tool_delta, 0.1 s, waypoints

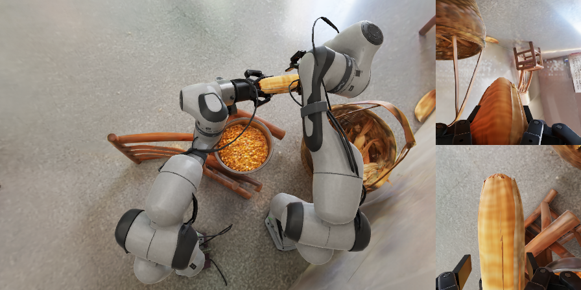R 263 866 494, -30 94 17, 21 23 -95, 71. L 203 886 485, 92 26 30, -28 -13 95, 55. Camera 1412, 0 96 28, 100 0 0

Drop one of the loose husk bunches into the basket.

R496499499501499501499 L500500499500500499460
